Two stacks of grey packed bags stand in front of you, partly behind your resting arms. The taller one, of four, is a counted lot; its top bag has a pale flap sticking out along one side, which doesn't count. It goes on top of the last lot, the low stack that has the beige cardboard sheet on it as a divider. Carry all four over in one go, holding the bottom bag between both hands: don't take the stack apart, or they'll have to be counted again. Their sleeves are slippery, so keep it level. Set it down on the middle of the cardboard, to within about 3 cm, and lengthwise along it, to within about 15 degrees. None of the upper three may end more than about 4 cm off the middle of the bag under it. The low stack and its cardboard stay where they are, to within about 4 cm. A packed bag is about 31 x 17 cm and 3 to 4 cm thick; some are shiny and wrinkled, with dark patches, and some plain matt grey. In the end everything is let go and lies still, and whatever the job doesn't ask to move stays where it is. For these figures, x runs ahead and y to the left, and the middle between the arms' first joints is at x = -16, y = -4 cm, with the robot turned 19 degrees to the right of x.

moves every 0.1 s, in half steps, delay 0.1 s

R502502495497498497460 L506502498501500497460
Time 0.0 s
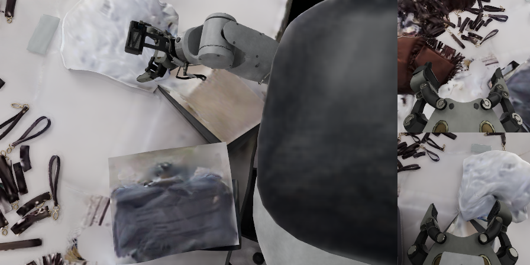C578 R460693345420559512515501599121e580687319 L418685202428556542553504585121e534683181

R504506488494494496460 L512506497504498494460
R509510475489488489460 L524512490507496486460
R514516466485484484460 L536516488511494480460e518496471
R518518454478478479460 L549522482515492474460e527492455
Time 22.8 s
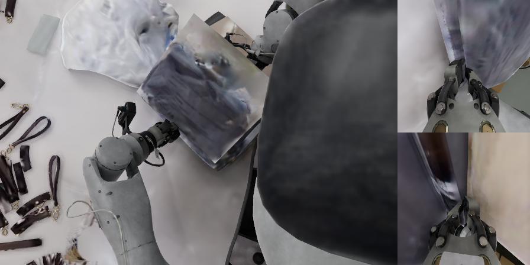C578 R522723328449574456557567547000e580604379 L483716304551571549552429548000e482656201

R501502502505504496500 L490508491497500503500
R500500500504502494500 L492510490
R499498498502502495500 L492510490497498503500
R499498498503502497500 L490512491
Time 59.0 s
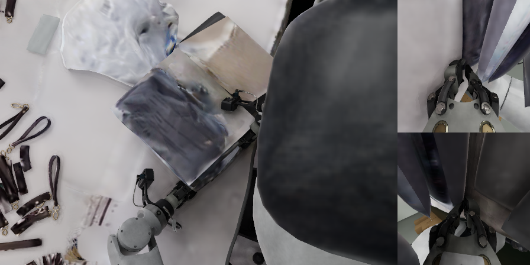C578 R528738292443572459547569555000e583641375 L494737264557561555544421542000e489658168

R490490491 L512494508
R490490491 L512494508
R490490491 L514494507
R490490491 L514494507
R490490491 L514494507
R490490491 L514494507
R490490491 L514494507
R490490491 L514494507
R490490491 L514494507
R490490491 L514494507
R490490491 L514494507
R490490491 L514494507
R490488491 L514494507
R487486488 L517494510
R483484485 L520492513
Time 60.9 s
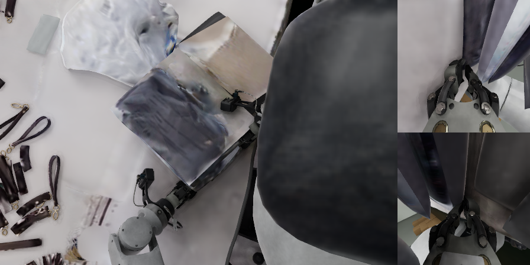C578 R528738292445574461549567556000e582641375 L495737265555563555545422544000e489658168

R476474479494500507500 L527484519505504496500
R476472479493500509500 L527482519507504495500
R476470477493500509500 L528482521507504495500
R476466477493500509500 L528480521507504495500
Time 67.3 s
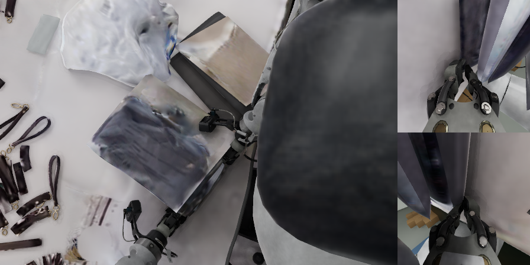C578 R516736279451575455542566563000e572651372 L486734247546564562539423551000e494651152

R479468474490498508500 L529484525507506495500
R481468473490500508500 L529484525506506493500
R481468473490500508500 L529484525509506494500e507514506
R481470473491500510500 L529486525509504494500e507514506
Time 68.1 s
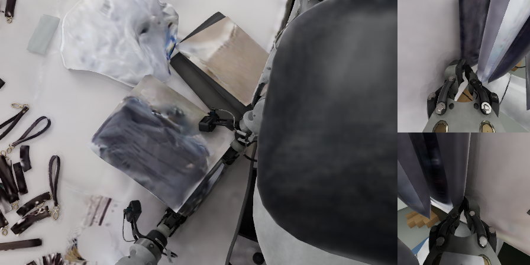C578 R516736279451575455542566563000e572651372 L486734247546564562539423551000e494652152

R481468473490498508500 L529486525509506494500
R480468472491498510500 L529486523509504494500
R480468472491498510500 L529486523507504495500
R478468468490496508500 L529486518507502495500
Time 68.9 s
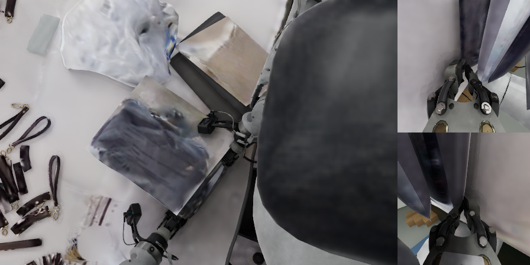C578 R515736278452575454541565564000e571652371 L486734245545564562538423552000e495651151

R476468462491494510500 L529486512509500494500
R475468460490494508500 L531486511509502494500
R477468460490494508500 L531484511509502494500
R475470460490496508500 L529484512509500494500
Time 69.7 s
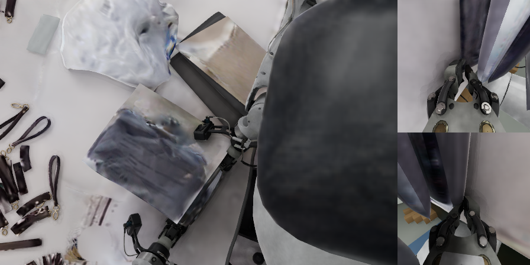C578 R514736274454574451538566565000e568654370 L486735240541564565536423553000e498649146

R477468460492494507500 L529484514509500494500
R477466460491494510500 L529484514509500494500
R477466460490494508500 L529484514509502494500
R478468461490494508500 L529484514509502494500
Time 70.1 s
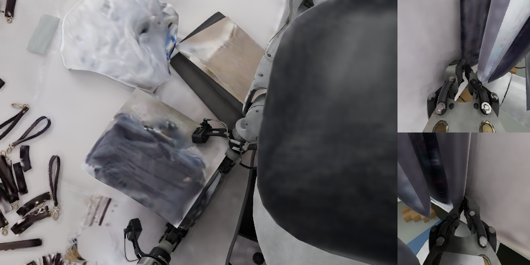C578 R513736272456575450536565567000e567655369 L486735238539564566534423555000e499648144

R478468461490494508500 L528484517509500494500
R477468460490494508500 L529484514509500494500
R479468459490494508500 L528482515509502494500
R479468459490494508500 L528482515509502494500
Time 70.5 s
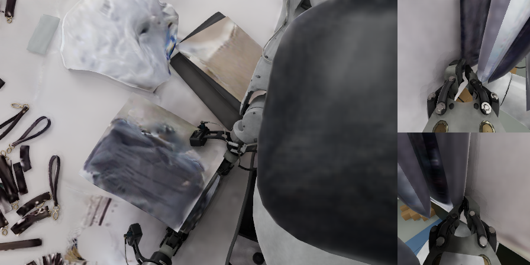C578 R512736270457575449534565567000e565655368 L487735235538564566533424555000e500647142

R479468459490494508500 L528482517509500494500
R480468461490494508500 L528484517509500494500
R480466461490494508500 L528484517509500494500
R479466459490494508500 L528484515509500494500
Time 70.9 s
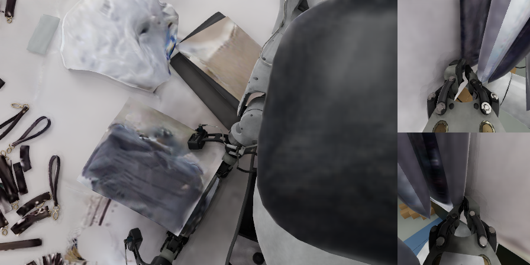C578 R511736269458575448533566568000e563656368 L487735233536565567531424557000e501645140

R481466458490494508500 L528484515509502494500
R481468458490494508500 L526484517509502496500
R481468458490494508500 L526482517511500495500
R481468458490494508500 L526482517511500495500
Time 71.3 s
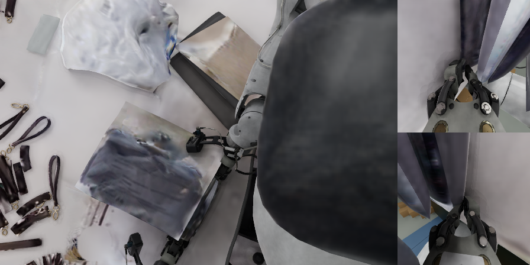C578 R510736267459575447531566569000e562657367 L487735230535565568530424557000e502644139

R481468458490494508500 L526482517509500494500
R483468457490494506500 L526482517509500494500
R483466459490494506500 L525484518509500494500
R483466457490494506500 L525484518509502496500
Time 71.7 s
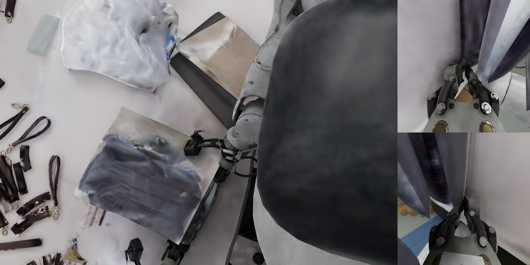C578 R509736265461574446530566569000e560658366 L487735228533565569528424558000e504643137

R483468457490494508500 L524484516509500496500
R483468457490494508500 L525484518509500496500
R485468457490492506500 L525482518511500495500
R485468457490492506500 L525482518511502495500
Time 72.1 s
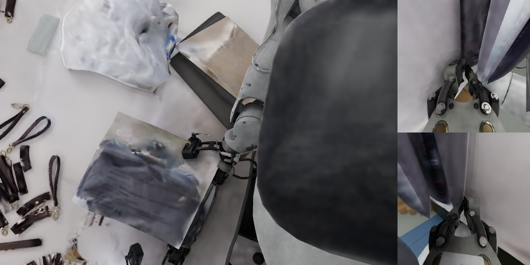C578 R508736263462574445528566570000e559659365 L487735225531565570527424559000e505641136

R485468458490494506500e493514488 L525482518509502494500
R487468458490494506500e493514488 L523482519509500494500
R486468456490494506500 L525484518509500496500
R488468460491494506500 L524484523509500496500
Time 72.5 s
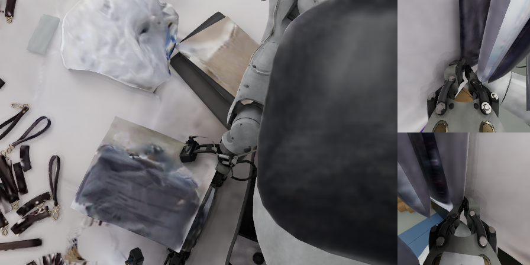C578 R507736261463574444526566570000e558660364 L487735223530565570526424559000e506640135

R487466462490494506500 L523484525509502496500
R487466462490496506500 L523484525509502496500
R489468463490496506500 L523486525509502496500
R489470463490496506500 L525488529509504496500
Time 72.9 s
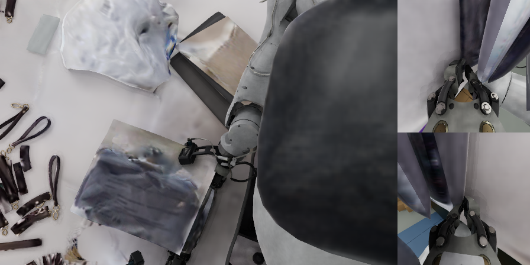C578 R507736261464575444525566571000e557660363 L487735222528565571525424560000e506639134

R489474468490498506500 L524490531511504495500
R491474467490498506500 L524492531511504495500
R491476467490496506500 L524494531509504494500
R493476466490496506500 L524494531509504494500
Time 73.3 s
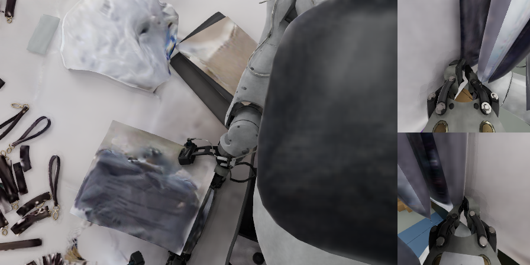C578 R507737261464575444525566571000e557661363 L487735222528564571525423559000e506640134

R493474466490496506500 L524494531509504494500
R494472464490498506500 L524492531509504496500
R494472464490498506500 L524490531509504496500e507516506
R494470464490496506500 L524488531509504496500e506516504
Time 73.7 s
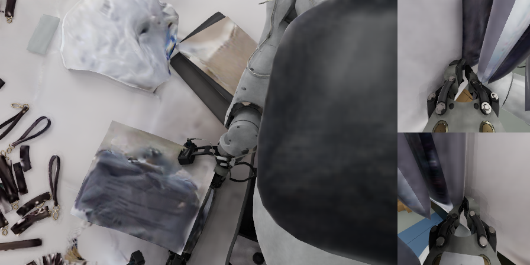C578 R506738261464575444525565571000e557661363 L487736222528564571525423559000e506641135

R495468465490496506500 L524488531509504496500
R495468465489496505500 L524488531509504496500
R495468465489496505500 L524488531509504494500
R495468465490496506500 L524488531509504494500
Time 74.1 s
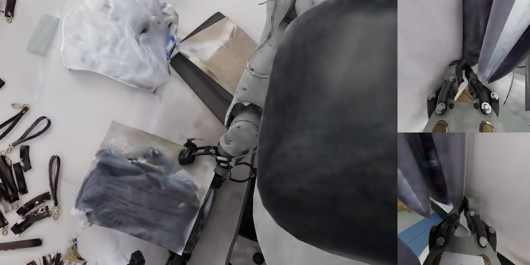C578 R506738261464575444525565571000e557661363 L487737222528564571525423559000e507641134

R495468465490496506500 L524488531509504496500
R495468465487496505500 L524486531509504496500
R495468465487498505500 L524486531509504496500
R495468465490498506500 L524488531509504496500
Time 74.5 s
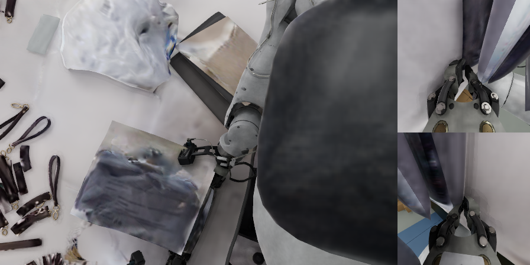C578 R506738261464574444525566571000e556661363 L487737222528564571525423559000e507641135

R495468465490498506500 L524488531509504496500
R495468465490496506500 L524486531509504494500
R495468465489496505500 L524486531509504494500
R495468465489496505500 L524486531509504496500
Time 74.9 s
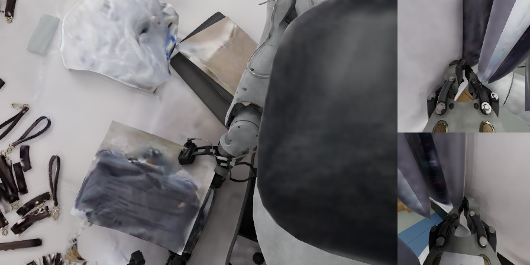C578 R506738261463574444525566571000e557661363 L487737222528564571525423559000e507641135

R497472471489496505500 L521488524509504496500
R499474477490496506500 L516490519509504496500
R501478480490498506500 L513494512509504496500
R502484488491498504500 L511496506507502495500
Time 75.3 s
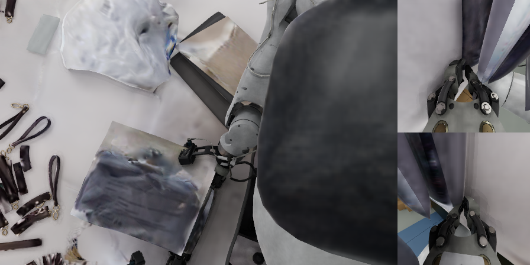C578 R507738261463573443524567570000e557660363 L487736222529563572525422558000e507641135

R505486496493498503500 L506498500505502496500
R508490503 L504498494
R510490513 L498496486
R513498527 L492496475
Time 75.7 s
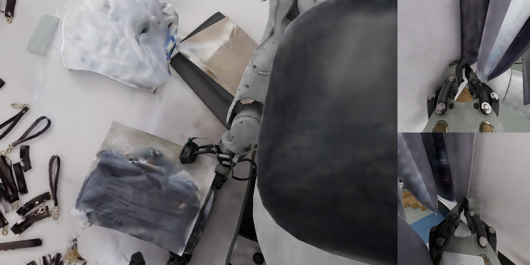C578 R507735260462570439522571567000e558659365 L488736221531560573525420555000e507642135

R514494529 L488494470
R513492527 L488492475
R509496518 L492494486
R506500509 L495498493
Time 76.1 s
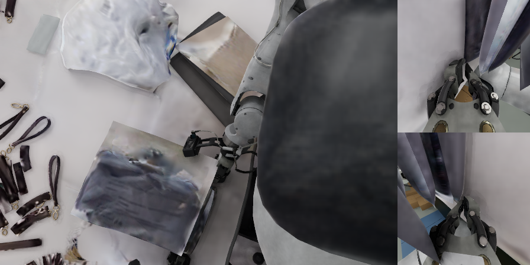C578 R509734265462570439522571568000e561656368 L486734216531560573524420555000e507640134

R503500503
hold
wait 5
R504492509500502500500 L496500500
R508482519500504500500 L492500501
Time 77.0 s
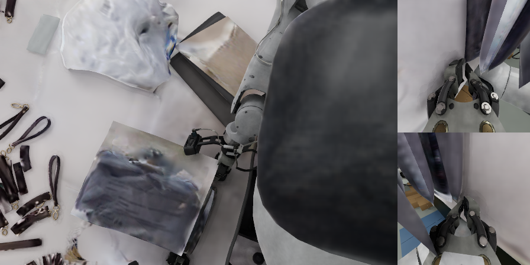C578 R510734266462570439522570568000e563654369 L486734216531560573524420555000e507640134

R512468536501508497500 L484498502
R514456550501512497500 L479496502498500501500
R509462544500510500500 L481498501
R511464547499510498500 L478498505
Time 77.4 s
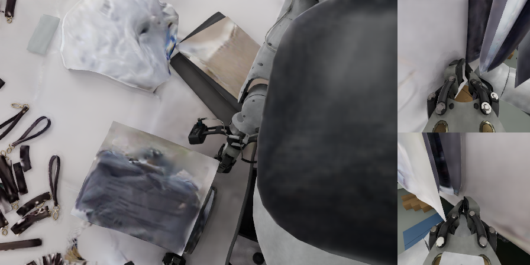C578 R513727272461570441526570566000e568648373 L483734215531561573525421556000e506640134

R514458555499512498500 L474498506498502501500
R513462553501512497500 L474498506
R515474559501510497500 L477498507
R516478567501508497500 L481500506
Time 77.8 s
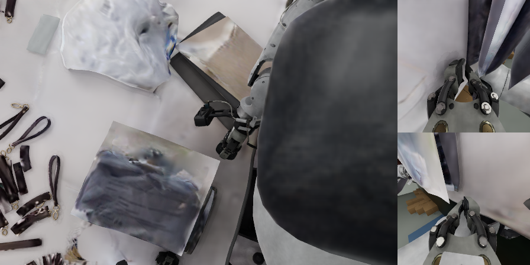C578 R516720281458571443532570564000e577638377 L478733216532562572525422556000e505641136

R516486567503508497500 L483498507499500503500
R514492568503508497500 L485500506
R517496573501506497500 L488500507
R513500570504506498500 L488500507
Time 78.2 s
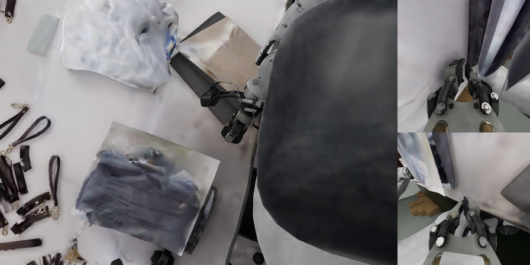C578 R520717293457571444536570562000e586626378 L475733217531563572526422557000e503642137

R515502574506508498500 L487500505498498501500
R517498573501506497500 L485500506
R516500571503506497500 L488500507
R515502574503508497500 L486500508
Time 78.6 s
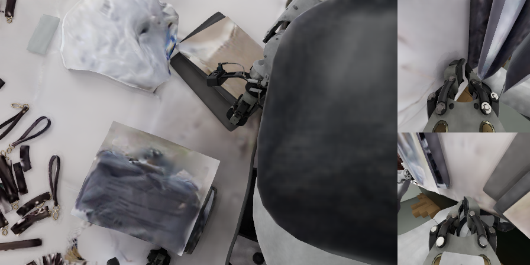C578 R523716305456572446539569561000e594616377 L472733218530563571526423558000e502643138

R517498573501508497500 L483500507498500501500
R514502572503506497500 L483500507
R514500572503506497500e511460491 L486500508
R516498576504506498500e509458490 L486502508
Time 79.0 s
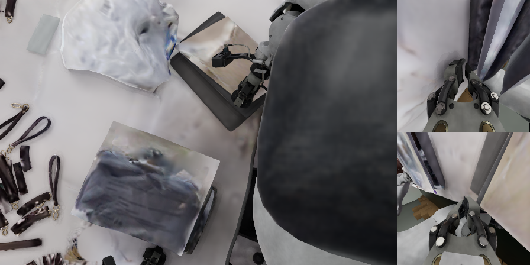C578 R527716318456573448542568559000e599609374 L469733219530564571526423558000e501644140

R522502569505506496500 L486500508498500501500
R522502569502506495500 L483500507
R519500572501506497500 L483500507
R516500571503508497500 L486500508
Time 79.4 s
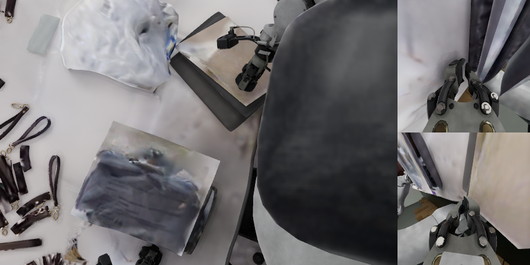C578 R530715331455574449546567558000e601602373 L466733220530565570527424559000e500645141

R517500569503508497500 L486500508498500501500
R517498573501506497500 L484500509
R515498569503506497500 L486500508
R515498569503506497500 L485502506
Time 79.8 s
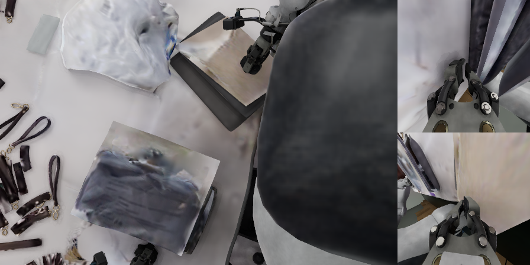C578 R534715342455575451549566556000e603599371 L464733221529565570527424560000e498645143

R516498571501506497500 L483502507498500501500
R515500569504506498500 L484500509
R515498569504506498500 L486500508
R518496570501506497500 L485502506498502501500
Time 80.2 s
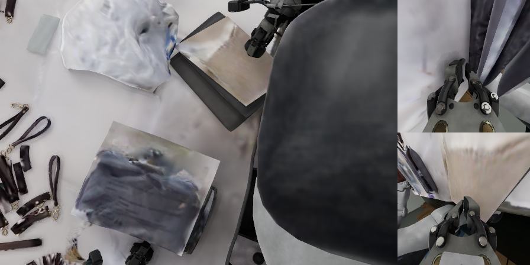C578 R538715356455576454553565555000e604598370 L460733222529566569527425560000e497646145

R515498569501506497500 L487500505
R515498569501506497500 L488500507
R516498571501506497500 L488502507
R513500564504506498500 L488500507498500501500
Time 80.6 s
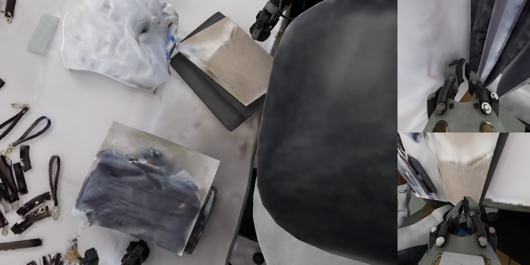C578 R542714369455577455556564553000e604598370 L458733223529567569528425561000e495647147

R506526552 L486500508
R505550543499502498500 L481502508498500501500e497514514
R502548527 L484502509e499514513
R498548512 L490502506
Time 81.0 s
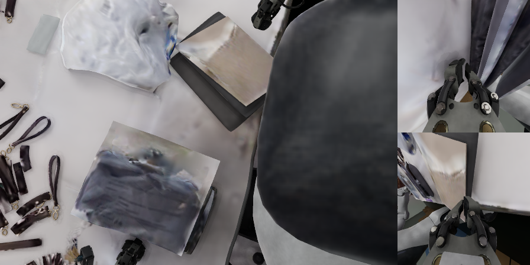C578 R544719380454578457558562553000e601603373 L454733224529568568528426561000e494649149

R496550502 L497504503498500501500
R497550497 L497502503
R497538497 L498500505
R497530499 L497502503
